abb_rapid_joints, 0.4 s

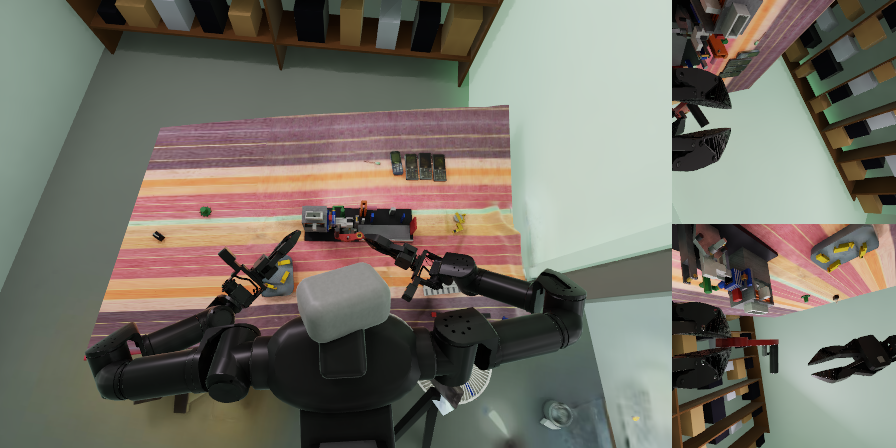R joints -50 -80 100 -121 36 -7 -36, 337 -103 240, 52 86 -4, 15 -5 99, 10. L joints 38 81 -19 -139 106 -28 -24, 344 121 314, 70 -71 6, -36 -28 89, 21. Camera 66 0 1286, 30 0 -96, -5 -100 -2
T_ROB_R: MoveAbsJ [-49.9,-79.7,100.0,-121.1,36.4,-7.0,-35.8], vmax, fine, tool0;
T_ROB_R: g_MoveTo 10.4;
T_ROB_L: MoveAbsJ [37.8,80.9,-19.2,-139.3,106.4,-28.3,-24.0], vmax, fine, tool0;
T_ROB_L: g_MoveTo 21.1;

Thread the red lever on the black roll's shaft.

T_ROB_R: MoveAbsJ [-41.5,-75.4,94.4,-122.2,39.8,1.7,-39.4], vmax, fine, tool0;
T_ROB_R: g_MoveTo 0.0;
T_ROB_L: g_MoveTo 20.7;
